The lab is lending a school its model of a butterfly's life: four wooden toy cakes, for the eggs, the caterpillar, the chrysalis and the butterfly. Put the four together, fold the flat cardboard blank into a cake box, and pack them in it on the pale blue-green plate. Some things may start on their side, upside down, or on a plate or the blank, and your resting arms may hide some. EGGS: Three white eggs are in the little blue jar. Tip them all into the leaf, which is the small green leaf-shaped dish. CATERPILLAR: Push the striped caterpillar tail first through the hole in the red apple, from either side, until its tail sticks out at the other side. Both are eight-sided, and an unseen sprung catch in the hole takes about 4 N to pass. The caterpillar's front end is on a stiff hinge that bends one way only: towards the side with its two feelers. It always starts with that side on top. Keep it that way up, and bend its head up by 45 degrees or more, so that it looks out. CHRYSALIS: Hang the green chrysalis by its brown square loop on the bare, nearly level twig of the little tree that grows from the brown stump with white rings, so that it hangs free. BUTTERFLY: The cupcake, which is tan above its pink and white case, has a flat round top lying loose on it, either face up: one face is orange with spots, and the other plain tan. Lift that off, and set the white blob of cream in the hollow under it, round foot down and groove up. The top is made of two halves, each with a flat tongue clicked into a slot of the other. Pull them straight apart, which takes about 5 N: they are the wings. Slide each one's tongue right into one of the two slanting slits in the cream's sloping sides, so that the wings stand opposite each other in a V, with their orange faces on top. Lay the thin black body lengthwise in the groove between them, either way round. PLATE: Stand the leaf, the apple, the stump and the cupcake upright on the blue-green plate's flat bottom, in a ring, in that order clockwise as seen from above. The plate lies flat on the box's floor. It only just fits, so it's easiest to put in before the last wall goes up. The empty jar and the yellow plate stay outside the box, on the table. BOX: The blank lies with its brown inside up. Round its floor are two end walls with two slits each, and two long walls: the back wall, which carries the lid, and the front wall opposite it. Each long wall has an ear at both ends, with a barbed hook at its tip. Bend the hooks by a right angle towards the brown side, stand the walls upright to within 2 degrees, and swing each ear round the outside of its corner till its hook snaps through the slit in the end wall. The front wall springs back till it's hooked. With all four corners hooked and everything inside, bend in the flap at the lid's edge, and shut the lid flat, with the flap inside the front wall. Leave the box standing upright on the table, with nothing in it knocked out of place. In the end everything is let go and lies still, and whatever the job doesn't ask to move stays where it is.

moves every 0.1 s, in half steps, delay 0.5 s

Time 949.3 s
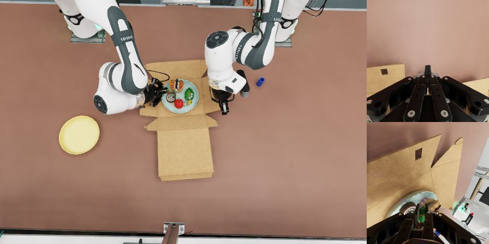C571 R478720369555567550515433573016e416598424 L543711334518593467495468405006e579581440

R503508493471494502490 L497496547513548520506
R498506497465492501490 L498496544511548521500
R489506498463492502490 L499494543509546521505
R479508501463492502490 L498492542507546522500
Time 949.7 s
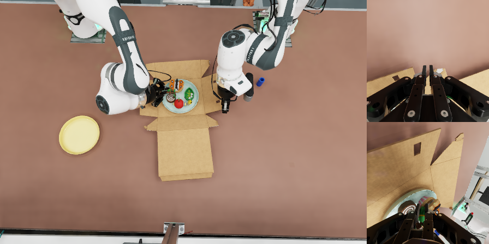C571 R480721368555567549515434574016e417598425 L544712339504596473475475407010e587577437

R476508503463492502490 L500492540506546520505
R473506503462492500490 L500490540504548521500
R472506504463492502490 L500490540502548522505
R472506504463490502490 L499490539502546522500
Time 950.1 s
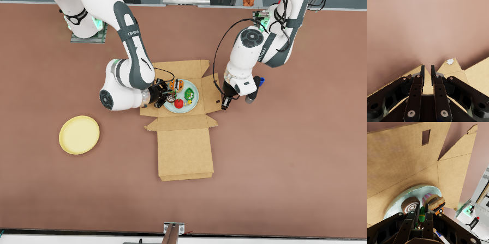C571 R483722366553575540513446583016e418596428 L544713345489597479454476414016e595574434

R472506504463490502490 L499492539502546522505
R472504504463490502490 L497494543502546522500
R471502502463490502490 L493494545502546525500
R471500502463490502490 L491494546502546525500
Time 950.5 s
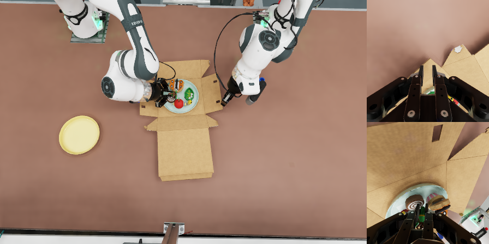C571 R483722364552580530511459591016e419593433 L544713349476596486438473426020e601572432

R472500504473492503490 L490494544500546526500
R471498507483494504490 L489492543501546528500
R472498508492494503490 L489494543500546529500
R474496507494496502490 L488496541498544530505
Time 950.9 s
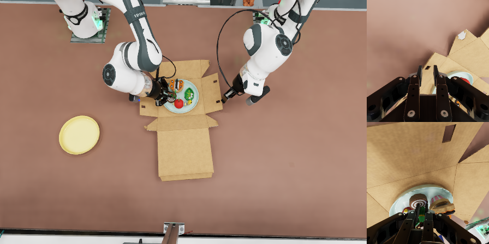C571 R483723363551584517509475597016e419591437 L545714353464593492425466443025e605572431

R474496507496496500490 L488500541496544531505
R474496507496496500490 L485502540494542532500
R478496510496496500521 L484508539494542535500
R485496510498496501521 L485514536494540535500
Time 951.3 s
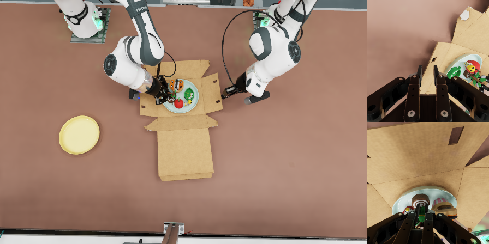C571 R483724362550586510508485599016e419589440 L546716359453588502418457463025e607571429

R494496509500498500521 L485512524497528525500
R503496505500498500513 L483510511501514516500
R510492501 L479504504502506511500
R509492496 L474498500502502511500
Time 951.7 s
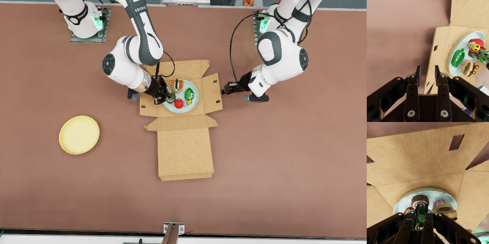C571 R480724362550586509506486599016e419588440 L547716365443582510418445484030e610572427

R488490496 L475496497504500509500
R466490496 L476496496504500509500
R442484499 L481498493503500508500
R428476503 L487500491
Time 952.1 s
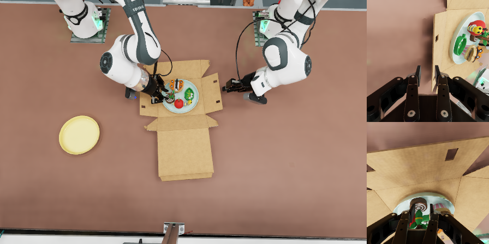C571 R479724364549587509505487599037e418587441 L548718368439578516421439496030e611573425

R429452508 L493502493
R434432509 L497502495
R445422511
R451424494496498512494
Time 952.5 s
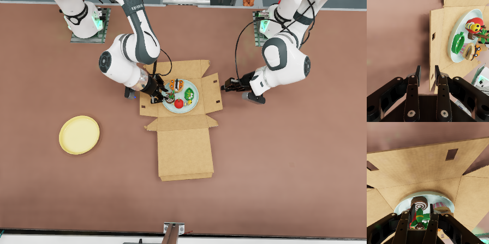C571 R475723362549587508506488599037e416585441 L545717368436575517423436495030e611573424

R453432475488500526494
R459456455482502538489
R469478441478502543494
R471498433474502545489
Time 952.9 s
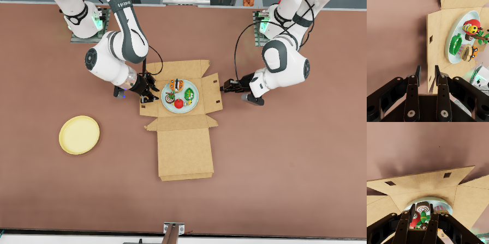C571 R465715361549587507506489599037e409580443 L545718367436575517424435495030e611574423

R469506422474502548494
R469512411471504552489
R470514401470504553494
R471514395468504554489
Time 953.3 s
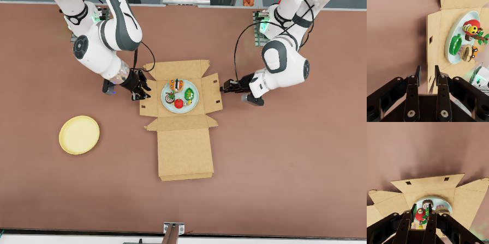C571 R458707356535594499506499600026e405576447 L544718367436575517424435495030e610574423

R471514395466502555494
R469516392465502556489
R467518390465502556494
R470538394469502551491
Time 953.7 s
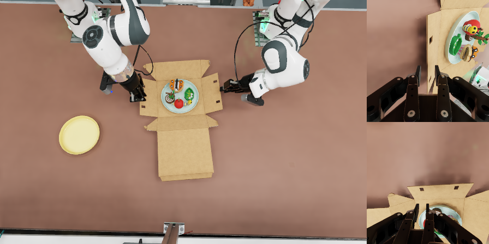C571 R454706349518598489505510599015e410578450 L544718367436575517424435495030e610574423

R470556398473502543500
R478550421480502532500
R479562430486502523500
R485568440491502515500
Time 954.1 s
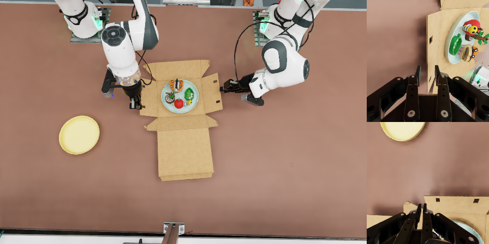C571 R449707337496597476501525597004e422587453 L544718367436575517424435495030e610574423

R493558452495502508500
R510550460496502505500e512544456
R524542468
R539532475
